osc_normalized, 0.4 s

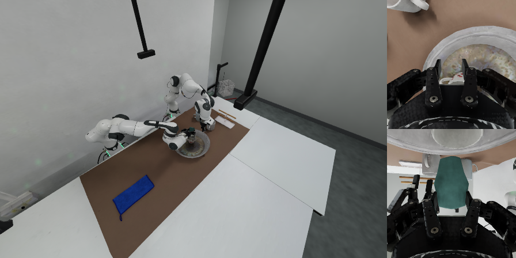R 558 204 200, -30 88 -37, -95 -32 -1, 54. L 604 314 160, -16 11 -98, 82 -54 -19, 40. Camera 1180 -403 1127, -48 49 -72, 71 70 0

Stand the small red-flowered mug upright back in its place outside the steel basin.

[0.209, -0.562, -0.017, -0.001, 0.005, 0.008, 0.67, -0.092, -0.459, -0.052, 0.003, 0.001, 0.001, -0.04]
